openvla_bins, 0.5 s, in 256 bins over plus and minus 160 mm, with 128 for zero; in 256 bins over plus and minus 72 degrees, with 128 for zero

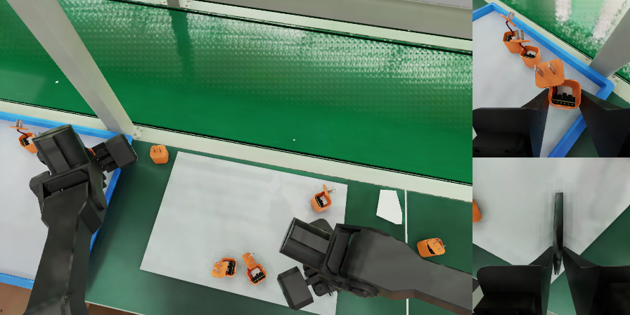R 167 226 612, 0 40 92, 92 -36 16, 9. L -312 5 664, -38 -27 89, 85 -49 21, 31. Camera 681, 0 -39 -92

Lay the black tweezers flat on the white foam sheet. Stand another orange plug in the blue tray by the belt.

127 133 136 128 128 128 0 98 118 164 128 125 122 0
